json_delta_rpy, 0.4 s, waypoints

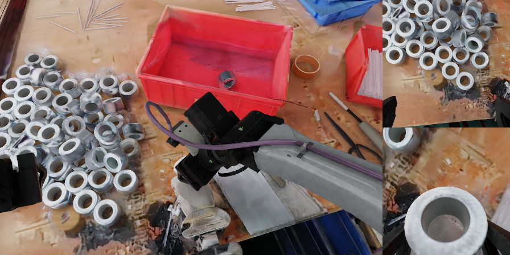R 299 -2 123, 14 41 -90, 63 -74 -24, 61. L 273 289 311, 46 -1 -89, -1 -100 1, 90. Camera 100 37 702, 46 -9 -88, -20 -98 0

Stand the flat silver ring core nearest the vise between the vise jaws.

{"right": {"position": {"x": -85.2, "y": -8.2, "z": 51.4}, "rotation": {"roll": -16.5, "pitch": 10.5, "yaw": -22.1}, "grip": 0.22}}
